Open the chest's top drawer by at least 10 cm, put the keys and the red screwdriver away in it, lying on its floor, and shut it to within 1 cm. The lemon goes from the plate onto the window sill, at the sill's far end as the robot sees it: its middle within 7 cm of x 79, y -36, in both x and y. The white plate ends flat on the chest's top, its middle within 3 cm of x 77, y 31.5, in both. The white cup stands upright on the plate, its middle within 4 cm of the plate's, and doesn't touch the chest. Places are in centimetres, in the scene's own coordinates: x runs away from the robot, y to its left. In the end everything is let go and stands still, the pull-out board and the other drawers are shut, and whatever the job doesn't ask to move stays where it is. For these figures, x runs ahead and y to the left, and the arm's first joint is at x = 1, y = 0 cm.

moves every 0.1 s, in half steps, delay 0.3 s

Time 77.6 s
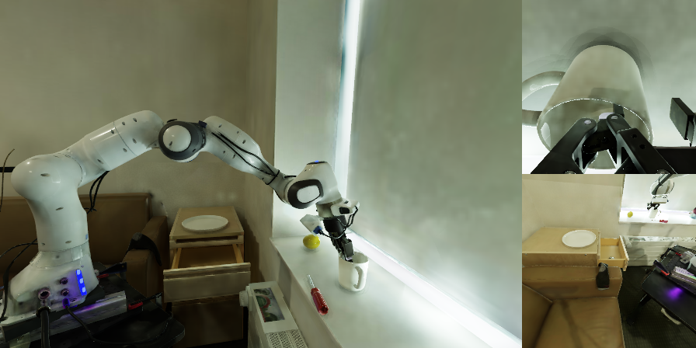C509 R576607452532595498488506599049e444509435

R505500493
R505500493
R505500493
R505500493
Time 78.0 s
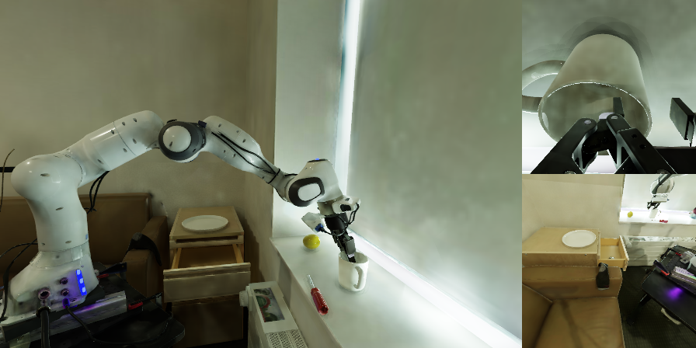C509 R578605452533594498488506599049e444509435

R505500493
R505500493
R505500493
R505500495
R503500494
R503500496
R503500496
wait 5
R501500504
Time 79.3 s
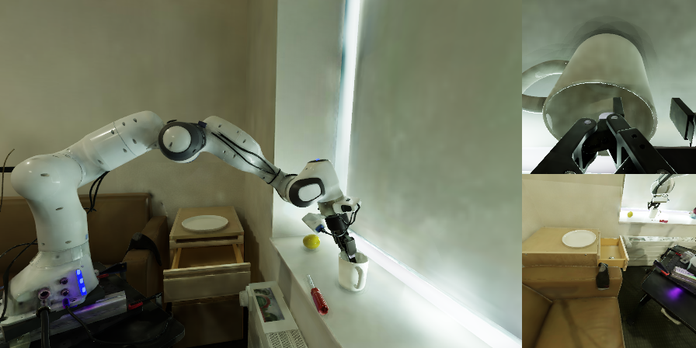C509 R578605451533594498488506599049e444509435

R501500504
hold
hold
hold
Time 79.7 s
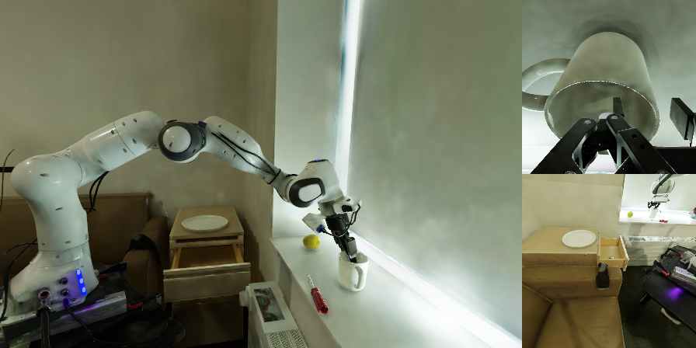C509 R579605451534594498488506599049e444509435

hold
R500500500500500500460
R498500500500500500460
R498500500500500500460
R498500500500500500463
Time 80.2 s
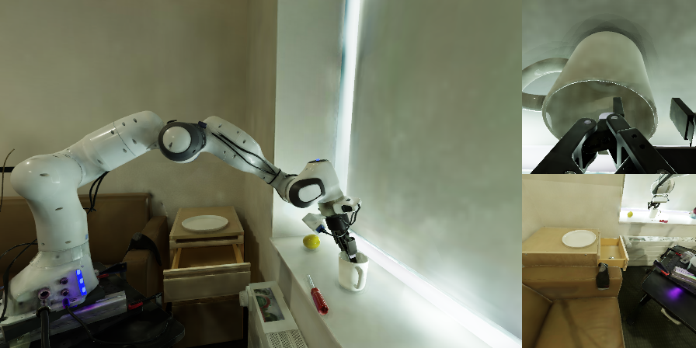C509 R579605451534594499488506599047e444509435

R498500500500500500472
R498500500500500500481
R498500500500500500490
R498500500500500500491
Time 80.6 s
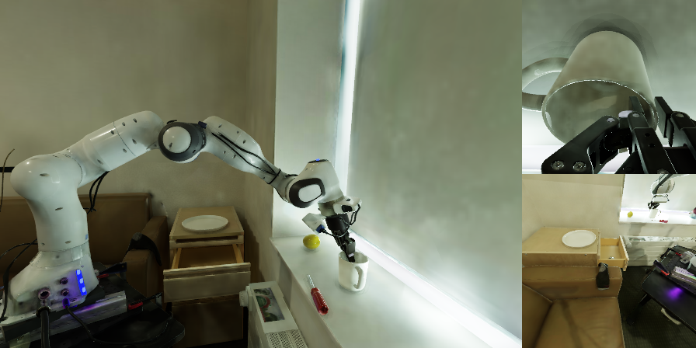C509 R579605451534594499488506599014e444509435

R498500500500500500491
R498500500500500500491
hold
hold
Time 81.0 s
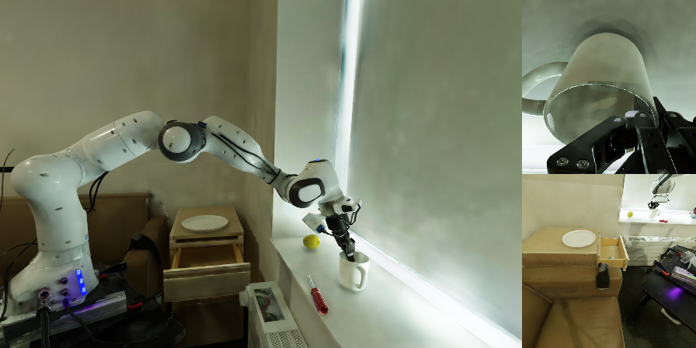C509 R579604451535594499488506599008e444509435

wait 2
R496476499
R496452499
R482414497
R468376495
R437382490
R407402485
R385432482
R374454480
R370464477
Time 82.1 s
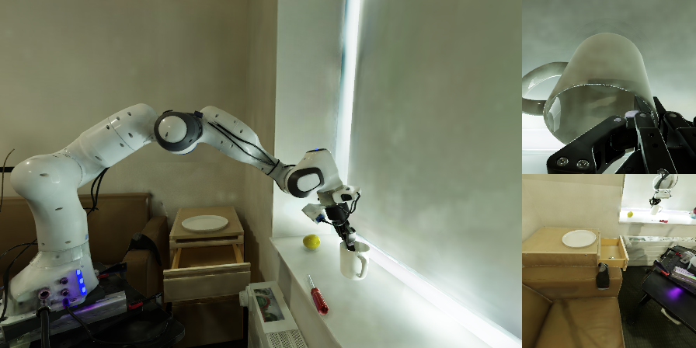C509 R578594451536593500488505599008e441501434

R370464475
R371460471
R373458469
R381456471
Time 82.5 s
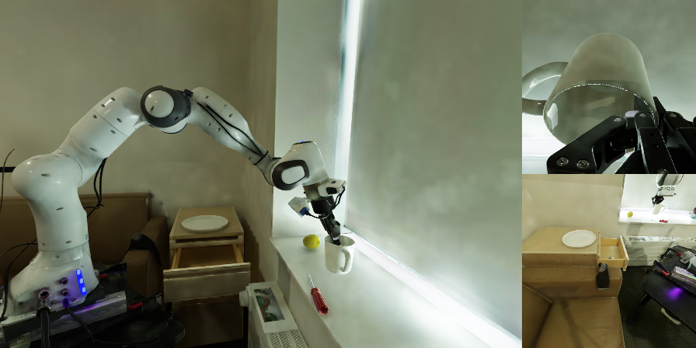C509 R564590449535594501488504599008e433486434

R407458475
R421458477
R434460479
R444462481
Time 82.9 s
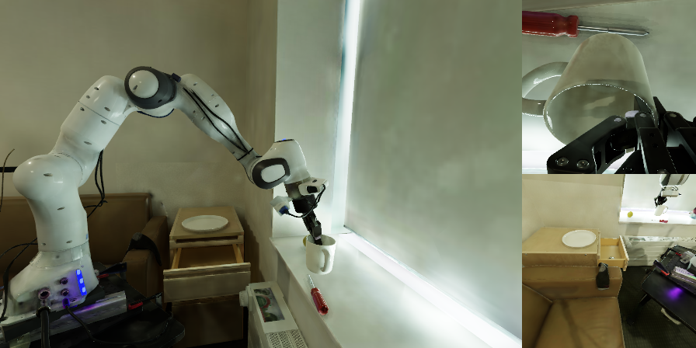C509 R551589447534594501487504599008e425475433

R452464484
R460464485
R468464487
R474464488
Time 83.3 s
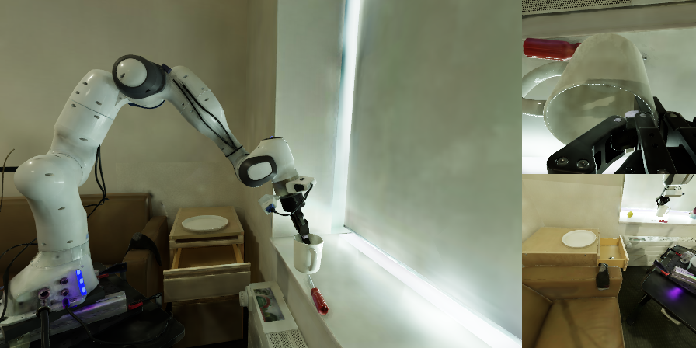C509 R540588445533594500486504599008e419469431

R478466488
R480466489
R481466491
R489466492499504496491
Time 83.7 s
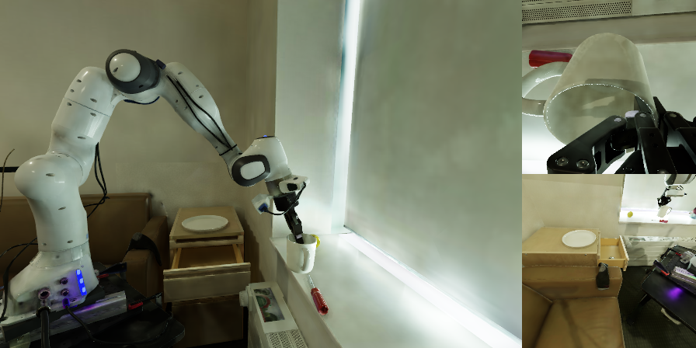C509 R535587444533594500485505599008e415466431

R495466493499504496491
R499468494499506496491
R501468492499506496491
R503470492499506496491
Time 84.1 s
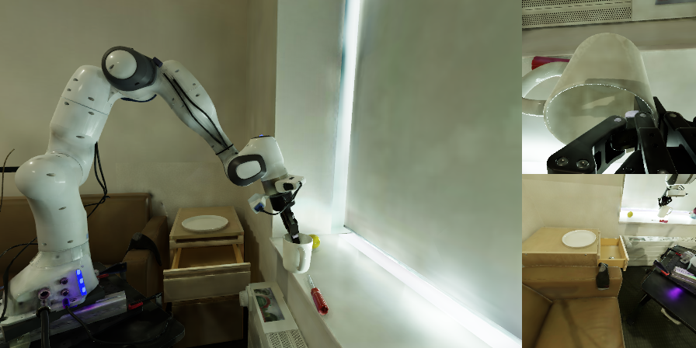C509 R532587444533594500485505599008e414465430

R503468494
R505468495
R505468495
R505468495
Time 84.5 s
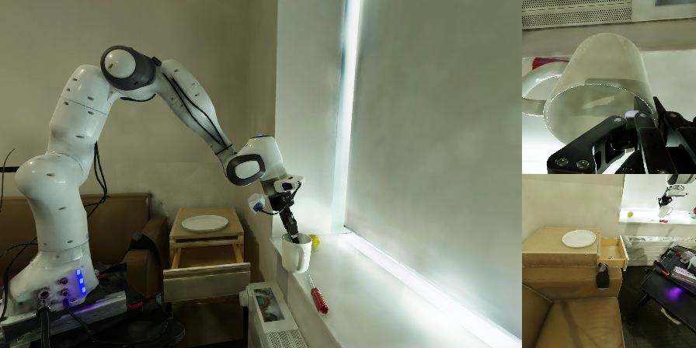C509 R531587444533594500485505599008e413464430

R505468493
R505468493
R503472494
R501478496
R501482496
R501482496
R501482496
